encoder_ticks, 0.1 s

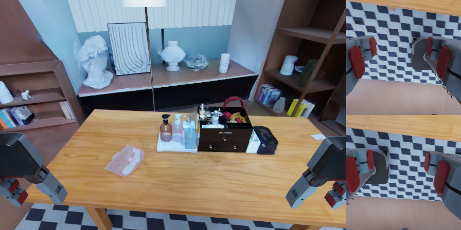R joints -35 72 -116 116 70 -147 -112, 335 -435 281, -2 -1 -100, -5 -100 1, 106. L joints -148 -74 116 -115 -73 148 -72, 340 416 296, 0 -1 -100, -1 -100 1, 106. Torso joints 118. Base. Head 0 36. Camera 74 -1 812, 81 0 -58, 0 -100 -1
1650,2862,733,3367,2846,372,775,106,362,1207,3367,737,1223,3727,1224,106,118,0,0,2048,2048,2452

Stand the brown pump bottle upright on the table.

1650,2862,733,3367,2846,372,775,104,362,1207,3367,737,1222,3727,1224,106,118,9,-3,2044,2048,2452
